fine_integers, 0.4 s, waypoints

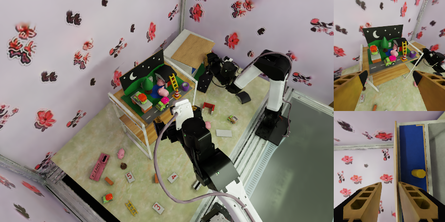R 458 -382 166, 90 -44 4, 4 0 -100, 32. L 308 154 426, 80 -49 -34, -52 -85 1, 93. Camera 119 448 1024, 31 -42 -86, -81 -59 0
45797,-38167,16564,-9169,15067,-15510,3158,30837,15422,42624,22541,-6310,15784,9300

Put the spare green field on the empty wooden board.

46133,-38247,15253,-9604,15347,-15368,3126,30836,15422,42626,22569,-6289,15786,9300
